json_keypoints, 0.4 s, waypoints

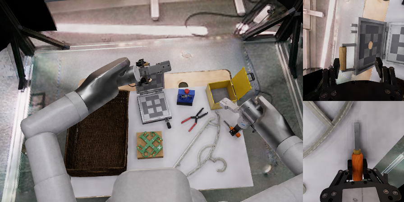R 371 -395 23, 1 0 -100, 52 -86 0, 17. L 608 -1 225, 53 -27 -80, -85 -18 -50, 65. Camera 14 -5 1238, 41 -1 -91, -7 -100 -2
{"right": {"points": [369.7, -394.6, 142.9, 360.9, -378.6, 22.8, 380.2, -410.8, 22.9]}, "left": {"points": [544.8, 30.9, 321.6, 572.5, -8.5, 203.8, 644.4, 6.5, 246.2]}}

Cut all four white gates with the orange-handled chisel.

{"right": {"points": [368.7, -393.6, 137.7, 364.1, -385.2, 17.7, 374.4, -402.3, 17.7]}, "left": {"points": [557.1, 44.4, 328.0, 587.2, 9.0, 209.4, 658.8, 21.3, 254.8]}}
